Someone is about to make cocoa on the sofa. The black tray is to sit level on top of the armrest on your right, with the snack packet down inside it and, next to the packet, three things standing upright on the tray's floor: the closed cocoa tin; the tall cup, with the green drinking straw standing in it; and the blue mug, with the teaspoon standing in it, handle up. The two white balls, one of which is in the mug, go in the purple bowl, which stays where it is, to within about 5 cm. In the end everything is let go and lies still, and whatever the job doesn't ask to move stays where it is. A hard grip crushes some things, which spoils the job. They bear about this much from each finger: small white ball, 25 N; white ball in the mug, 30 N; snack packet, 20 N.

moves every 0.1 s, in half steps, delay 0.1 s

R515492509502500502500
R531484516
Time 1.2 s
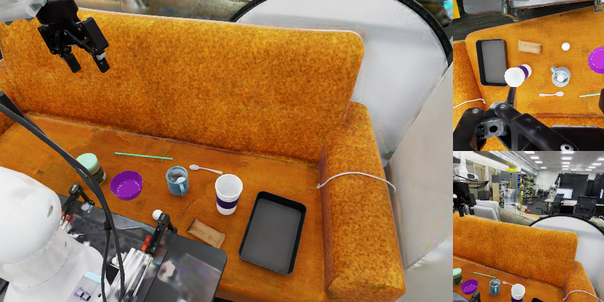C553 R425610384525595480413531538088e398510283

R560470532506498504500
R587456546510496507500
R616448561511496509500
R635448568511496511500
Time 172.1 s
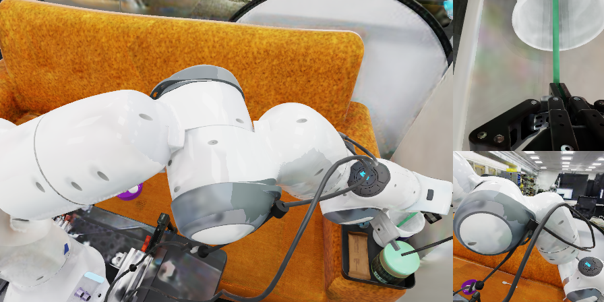C553 R622674344573564521472500596010e491574307

R502498498500500498517
R502498498500500498507
hold
hold
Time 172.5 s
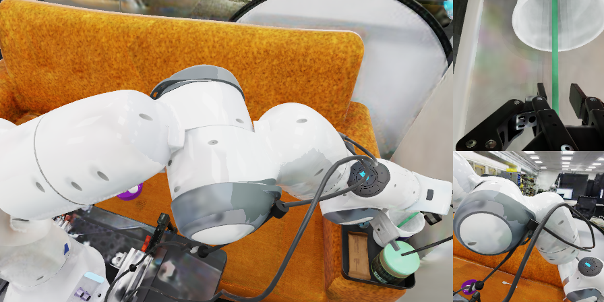C553 R622674344573564521472500596032e491574307

hold
hold
hold
hold
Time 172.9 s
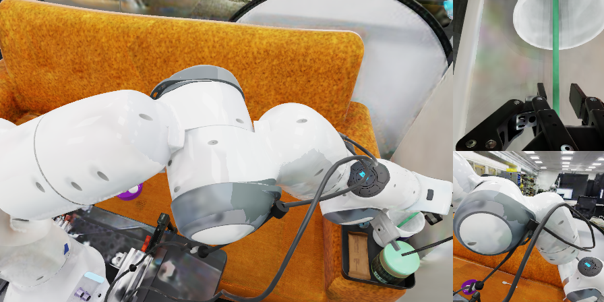C553 R622673344574564521472500596032e491574307

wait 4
R492494499
R484486497
R466472494
R451460488
R435450489
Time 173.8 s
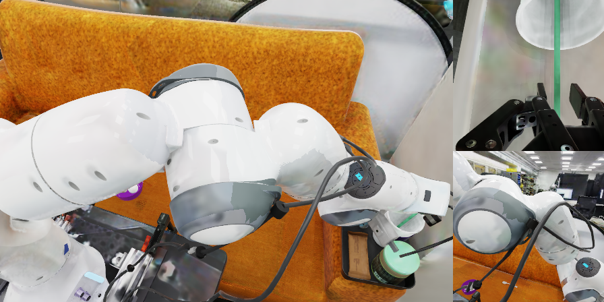C553 R621672343575563521473501596032e491572307

R423444488502500506500
R405464505501500512500
R392486522501502518500
R378522547502504524500
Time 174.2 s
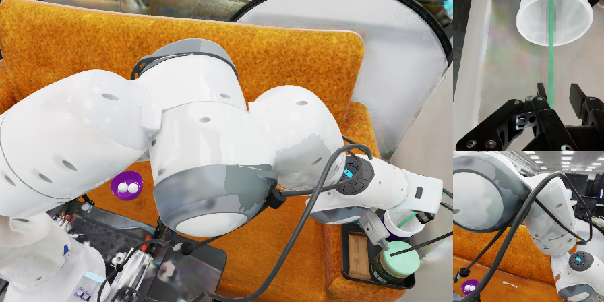C553 R612667342574564521473500596032e488563306

R369548567502508530500
R362568582502510534500
R359576586499512536500
R359578586499514536500
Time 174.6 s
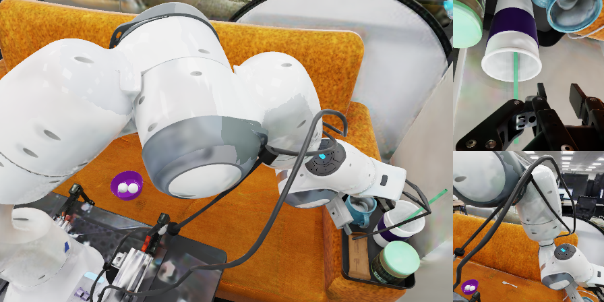C553 R594675353565573521475494597032e485556313

R362576582497514536500
R366576580497514536500
R368576581497514536500
R370576581497514536500
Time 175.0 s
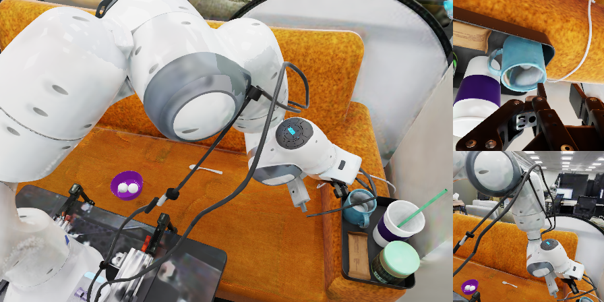C553 R573689367553583518482490598032e479556329

R370576581497514536500
R372580583497516536500
R373584585497516536500
R375588585496516534500
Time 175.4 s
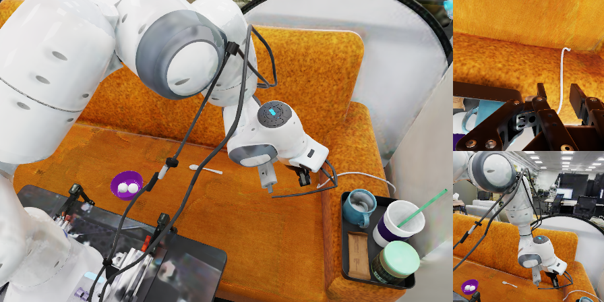C553 R553700380538591514490489599032e471557343

R379592589498516532500
R383594594498516532500
R387596598498516532500
R388598600498516532500
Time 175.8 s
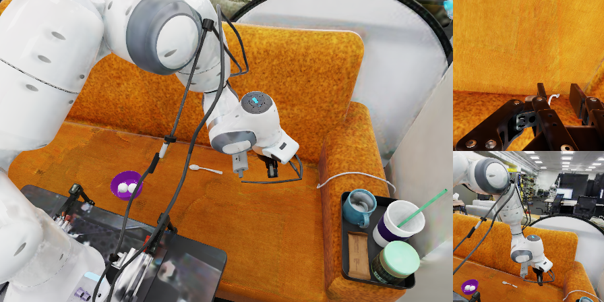C553 R531712392522597510499490599032e462561356

R388598602498516532500
R388600604498516532500
R386600604498516534500
R386602606496516534500
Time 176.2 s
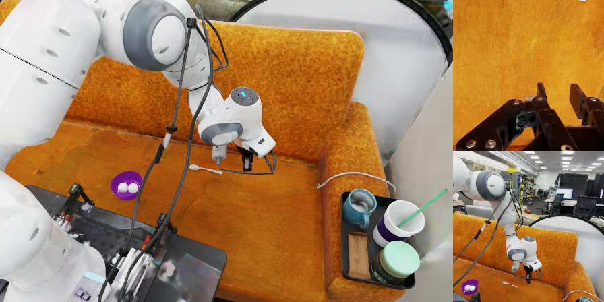C553 R512725405507600507507493599032e454569364

R386602608496516534500
R392606604496514530500
R398608601496514528500
R426608581498510522500
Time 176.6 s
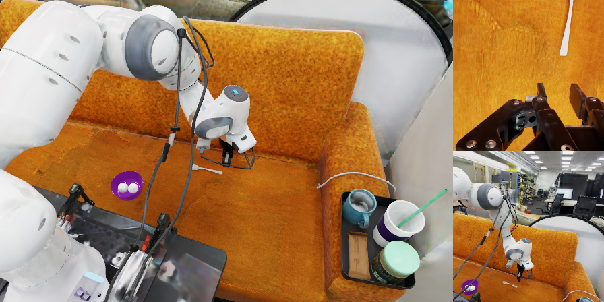C553 R494738418491600503515498599032e449581370

R451606563501508516500e500626500
R477592542501506510500
R492578531503504508500
R498552528503502508500
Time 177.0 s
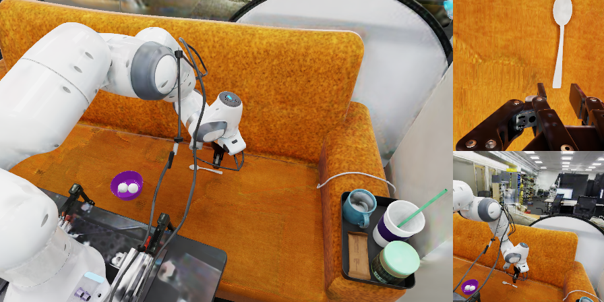C553 R486752424487599501518501598032e447595371

R498530526503502508500
R494516526503502508500
R492508525503502508500
R490506521503502508500
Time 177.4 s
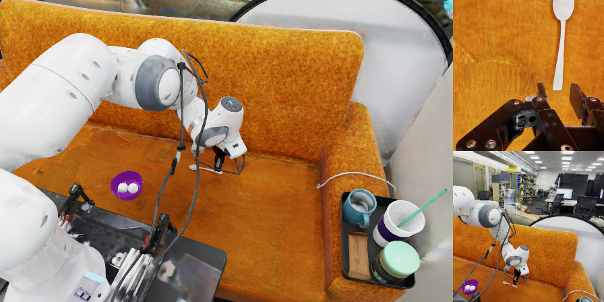C553 R487755425486599502518501598032e447600370

R489508519503502508500
R491508515502500506500
R495506512
R497504508
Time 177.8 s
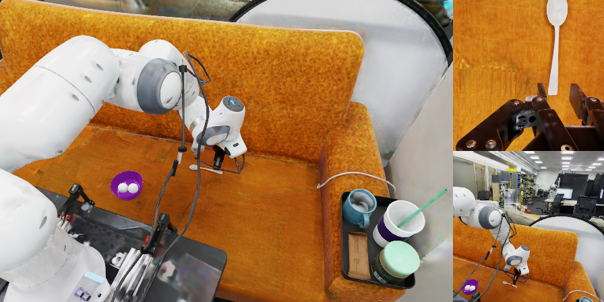C553 R486755427483599503519501598032e448601370

R500502504
hold
hold
hold
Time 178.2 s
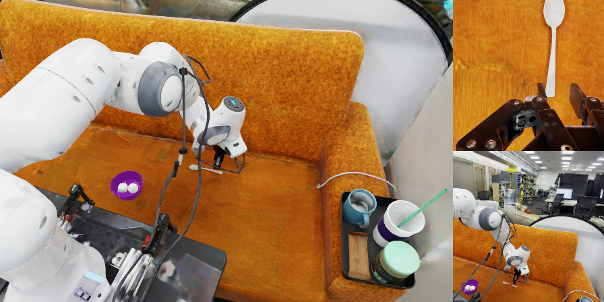C553 R486756427483598503519500598032e448602370

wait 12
R498504498
R498510498
R498510498
R500516498
R500522500
R500526500
R502528502
R502530506
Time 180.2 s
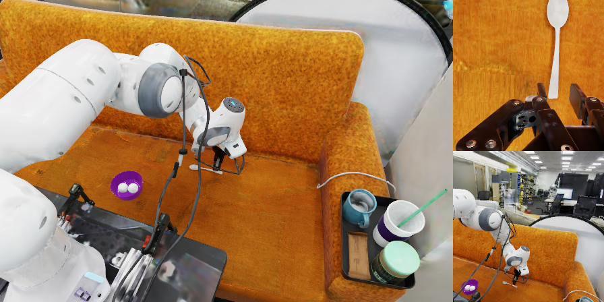C553 R485757426482598502519501598032e448603369

R503530508
R503530508
R503532508
R505530508
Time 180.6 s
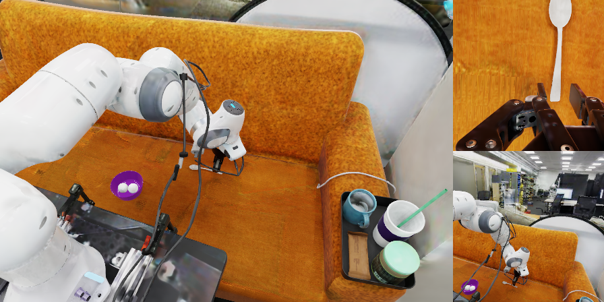C553 R485760426482598502519501598032e448606369

R505532508
R505532508
R505530508
R505530508
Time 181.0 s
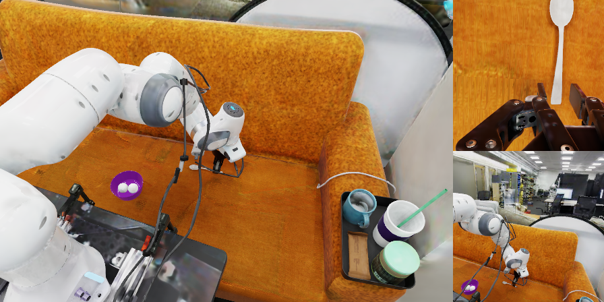C553 R485762426482598502519501598032e448609368

R505532508
R505530508
R506528506
R506524506e507532486
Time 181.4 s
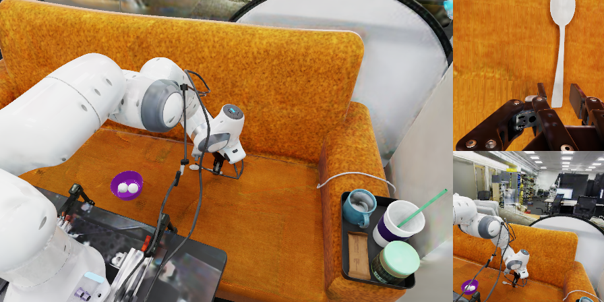C553 R485765426482598502519501598032e448611368

R506522506e507530486
R505522508
R503520510
R501522510
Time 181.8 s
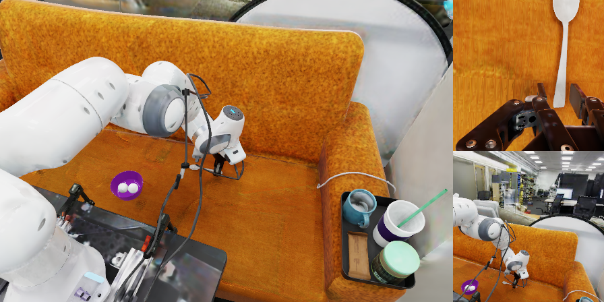C553 R486766426483598501518502598032e448613367

R499522510
R499522510
R499522510
R499522510
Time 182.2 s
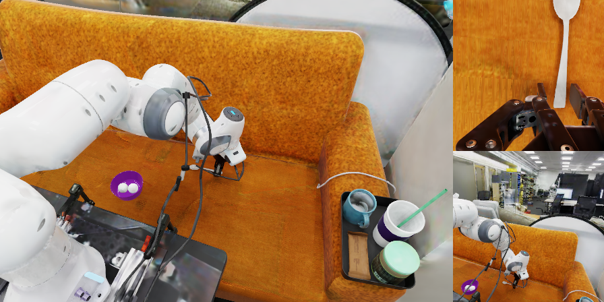C553 R486767426483599501518502598032e449615366

R500500500500500500500
R500500500
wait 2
R500502500
R498504500
R498508502
R498510502
R498512504
R498514504
